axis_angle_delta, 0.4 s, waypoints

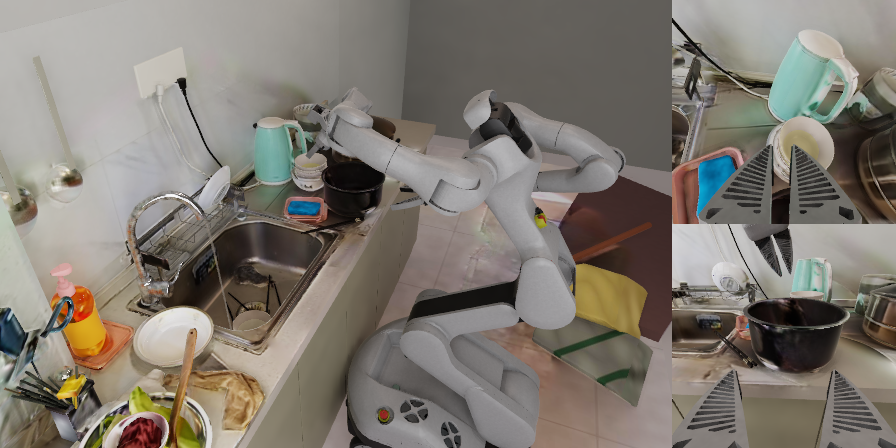R 278 -255 75, 92 2 -38, 3 -100 1, 119. L 609 -245 196, 60 -29 -75, -15 -96 25, 23. Camera -83 1236 1000, 31 -77 -56, -93 -37 0

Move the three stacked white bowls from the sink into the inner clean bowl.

done
